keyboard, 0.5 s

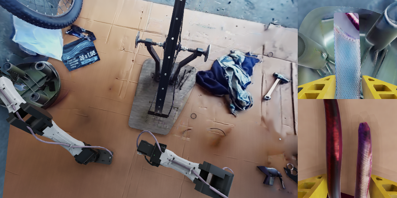R 50 1008 -47, 3 100 -1, 26 0 97, 42. L -742 877 315, -52 84 15, 29 1 96, 28. Camera 1021, 0 97 25, 100 0 0

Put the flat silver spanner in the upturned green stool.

R> x42 L> a2 f3 w1 x28
